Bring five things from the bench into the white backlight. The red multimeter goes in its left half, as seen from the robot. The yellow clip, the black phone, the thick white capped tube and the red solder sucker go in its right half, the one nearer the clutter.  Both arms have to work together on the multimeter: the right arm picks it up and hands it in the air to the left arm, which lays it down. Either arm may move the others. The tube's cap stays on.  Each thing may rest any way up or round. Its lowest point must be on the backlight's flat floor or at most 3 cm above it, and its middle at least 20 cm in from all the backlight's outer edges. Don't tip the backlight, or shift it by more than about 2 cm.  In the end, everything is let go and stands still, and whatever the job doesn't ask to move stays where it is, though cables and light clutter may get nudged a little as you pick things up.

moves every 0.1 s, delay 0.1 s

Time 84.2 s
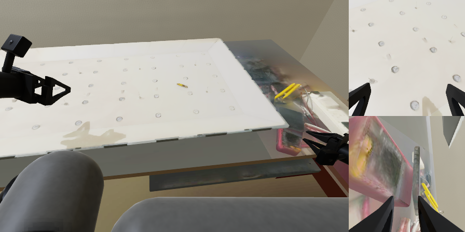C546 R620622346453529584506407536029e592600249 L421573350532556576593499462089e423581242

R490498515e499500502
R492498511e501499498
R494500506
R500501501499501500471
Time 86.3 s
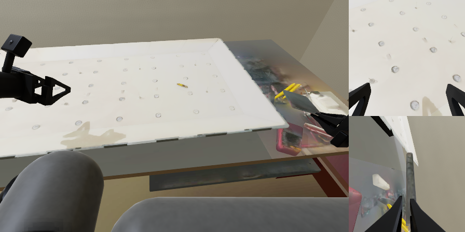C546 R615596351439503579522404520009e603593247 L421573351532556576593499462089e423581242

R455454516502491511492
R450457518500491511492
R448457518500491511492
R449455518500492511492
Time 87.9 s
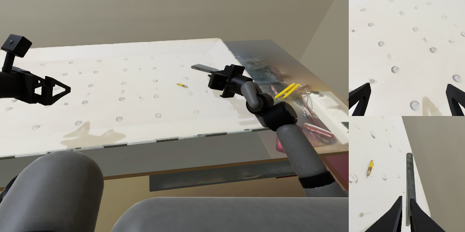C546 R530581381439516578521409535009e589598263 L421573351532556576593499462089e423581242

R442489522502506494492
R443491523501507494492
R443490521501506494492
R445490521501506494492e464483537
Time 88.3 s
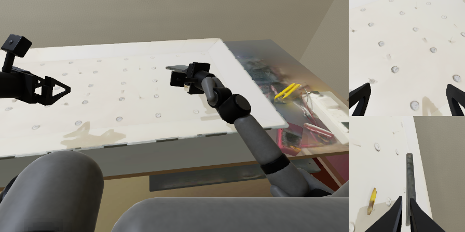C546 R508585389449525582513408537009e577597275 L421573351532556576593499462089e423581242

R456491517502504495492e470483530
R465491513503503497492
R481499508502501496523
R490504503500499496523
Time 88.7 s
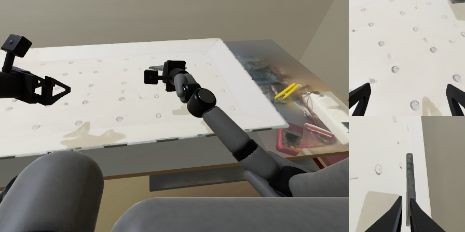C546 R491588395456531585507407537011e567592285 L421573351532556576593499462089e423581242

R496508499499497493518
R498510498498496490500
R500510497498496488500
R501510498498496488500
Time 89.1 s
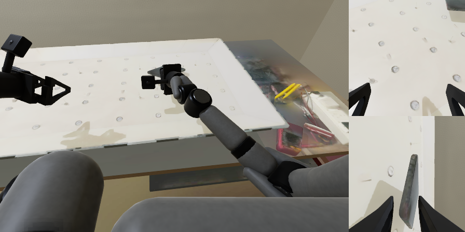C546 R491594395458540581493409542030e568590287 L421573351532556576593499462089e423581242

R500509498498496489500
R500507498498496490500
R499502499499497493500
R498499500500498496500
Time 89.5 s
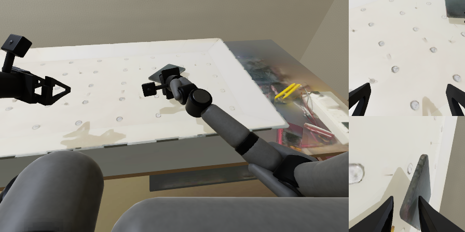C546 R492600394460549577480413545030e570588289 L421573351532556576593499462089e423581242

R497496500
R497494500
R497493500
R497493500
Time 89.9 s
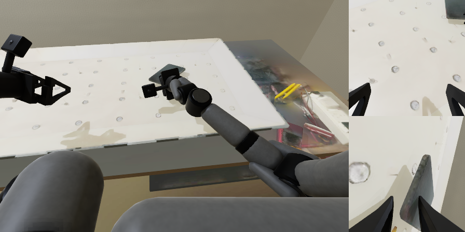C546 R492601394461551576478414546030e570587289 L421573351532556576593499462089e423581242

R498494500
R499496500
R499497500
R499497500
R499496500
R499496500
R499496500
R499496500
R499497500
R499497500
R499497500
R499497500
R499497500
R499498500
R499498500
R499498500
R499498500
R499498500
R500498500
hold
R500498500
R503497493
R506497487
R512499480
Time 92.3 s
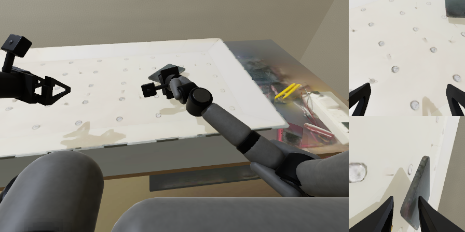C546 R491598392460549577477413544030e572587289 L421573351532556576593499462089e423581242

R517505475
R518499475
R518493476
R525487484495502502525
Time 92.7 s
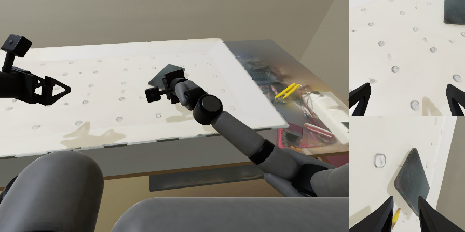C546 R497595382459549577477413543030e580589283 L421573351532556576593499462089e423581242

R531486491491504505525
R545491502485507510514
R552494508482508512500
R558500511479509514500
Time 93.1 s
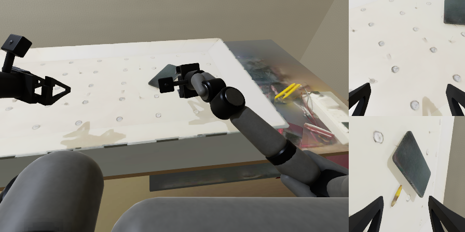C546 R509589381458555572488418555054e586588280 L421573351532556576593499462089e423581242

R557502510477508516500
R559501511477509517500e513495499
R558501510477509516500e511492503
R559502511477509515500
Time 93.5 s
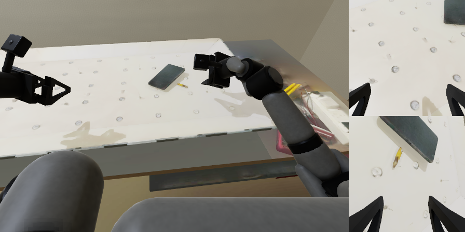C546 R532587386452565559512438577054e591588279 L421573351532556576593499462089e423581242

R559498513478509516500
R557498512480511516500
R556499511481514515500
R555501508483517513500e513480508
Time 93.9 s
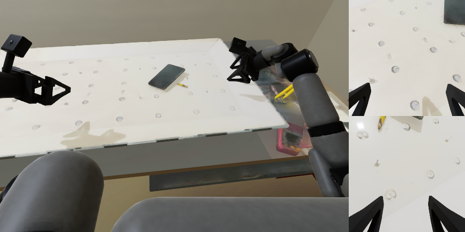C546 R560588391446571546538471588054e594582283 L421573351532556576593499462089e423581242

R557502507484519511500e517477507
R562503507485521509500
R566502507485524508500
R556508504486523508500
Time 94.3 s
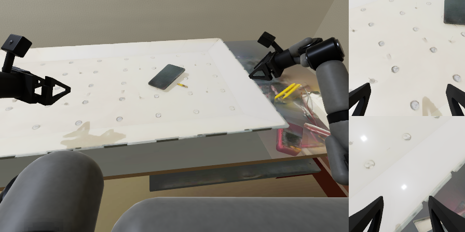C546 R581590394449573546562493579054e598576286 L421573351532556576593499462089e423581242

R551512504487523507500e507478509
R542526502488525505500e502488506
R533535499489526503500
R514548497490526501500
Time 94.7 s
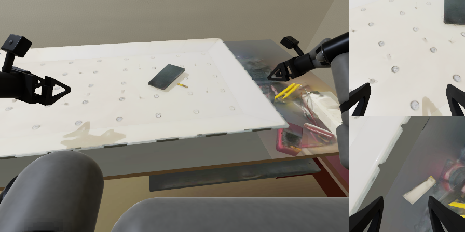C546 R601596396461578549584509553054e598571289 L421573351532556576592499462089e423581242

R504558495491527500500
R497554495493525500500
R494550494494523501500
R493533496497516500500
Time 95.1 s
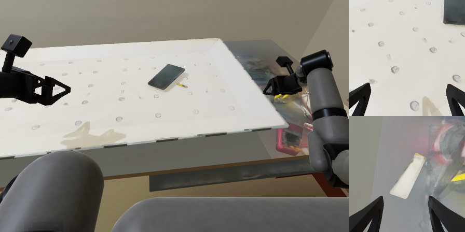C546 R604616395481583552598511518054e588578291 L421573351532556576593499462089e423581242

R491522497498510501500
R496511497499506501500
R500504497499503501500
R501503497
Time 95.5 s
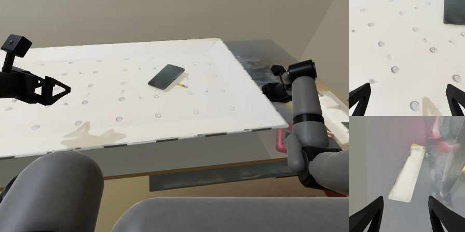C546 R602623395488584553599511506054e580582292 L421573351532556576593499462089e423581242

R501503497
R501503497
R501502497
R501503497
R501503498
R501502498
R501502498
R501502498
R501502498
R501503497
R502503497
R501502498
R501502498
R501502498
R501503497
R501503497
R501502498
R501502498
R501502498
R501501498
R501501498
R500501498
R500501499
R500507501
R499512504
R497517508
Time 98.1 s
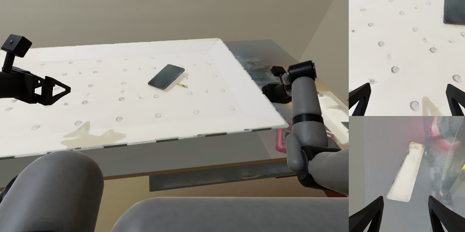C546 R602625394488585552599511505054e579582293 L421573351532556576593499462089e423581242

R495517511
R495514512
R495513511
R496513506
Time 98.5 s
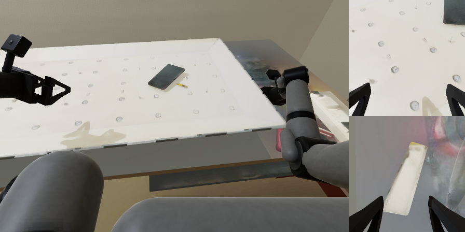C546 R602630399488584553599510505054e576579296 L421573351532556576593499462089e423581242

R496514501
R499508499499501501460
R500504499499501501460
R499500500500500500460
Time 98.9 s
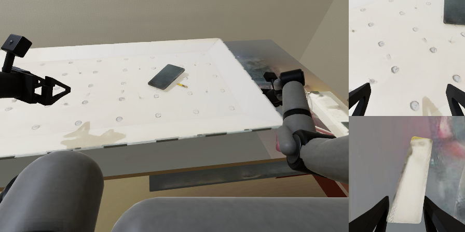C546 R601634400488585552599511505040e575577298 L421573351532556576593499462089e423581242

R498501500500500500461
R498501500500500501462
R498501500500500501462
R498500500
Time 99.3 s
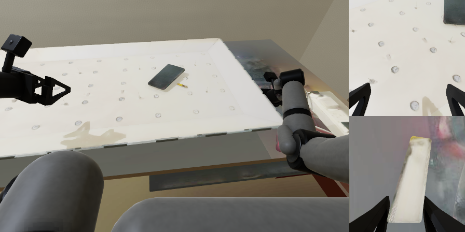C546 R601634400489585552599511504039e575577298 L421573351532556576593499462089e423581242

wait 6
R499490501501498501490
R498480503502495502490
R499464506503489504490
R502452509505484505490
R505439512507480506490
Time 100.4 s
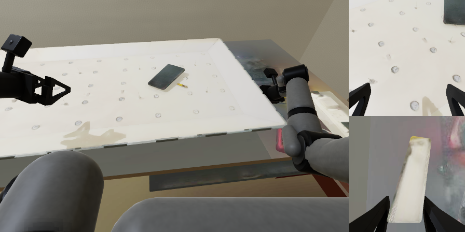C546 R598625402475582552597518519039e580574298 L421573351532556576593499462089e423581242

R505433513509477506490
R501435511507477506490
R498440509505479506490
R483449508500482503490
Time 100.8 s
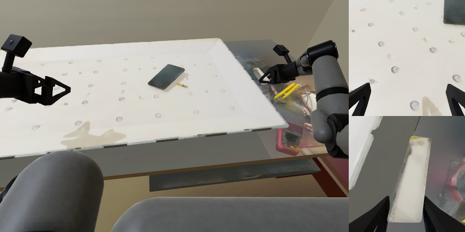C546 R597604406453573549585524546039e588562300 L421573351532556576593499462089e423581242

R471453508497484500490
R457465506496487496490
R444475503495489494490
R438492498496489494490e492499503
